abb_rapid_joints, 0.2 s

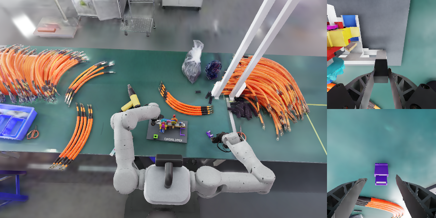R joints -27 -2 -6 -96 -115 -23 -18, 393 -390 61, 44 25 -86, -50 87 0, 59. L joints -22 -80 61 -81 9 -21 -25, 517 98 100, 26 -2 -97, 7 100 -1, 25. Camera -104 26 1395, 48 0 -88, 3 -100 1
T_ROB_R: MoveAbsJ [-27.5,-1.8,-6.1,-96.5,-115.4,-23.5,-18.3], vmax, fine, tool0;
T_ROB_R: g_MoveTo 58.6;
T_ROB_L: MoveAbsJ [-21.7,-80.0,61.4,-81.2,8.9,-20.9,-24.7], vmax, fine, tool0;
T_ROB_L: g_MoveTo 24.7;

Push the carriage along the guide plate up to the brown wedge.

T_ROB_R: g_MoveTo 58.4;
T_ROB_L: MoveAbsJ [-21.5,-80.8,61.0,-81.0,8.1,-20.6,-25.5], vmax, fine, tool0;
T_ROB_L: g_MoveTo 23.4;
